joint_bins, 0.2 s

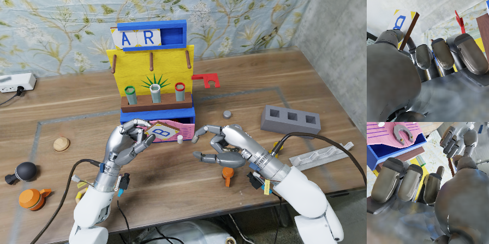R joints -87 -6 10 -129 -17 22 34, 395 -66 256, 17 91 -38, -98 12 -14, 23, tips -52 -143 234, -50 -175 234, -22 -139 139, -2 -145 133, 13 -153 127. L joints 54 31 36 -84 -38 -51 -15, 440 36 290, -20 -91 37, 98 -19 6, 6, tips -47 162 213, -48 178 214, -21 150 135, -3 156 125, 14 163 110. Camera 108 26 793, 57 -12 -82, -20 -98 0

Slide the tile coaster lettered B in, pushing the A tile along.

131 119 133 129 121 133 131 70 128 128 128 128 128 128 128 128 128 128 128 128 128 128 128 122 144 121 111 128 149 134 0 128 128 128 128 128 128 128 128 128 128 128 128 128 128 128
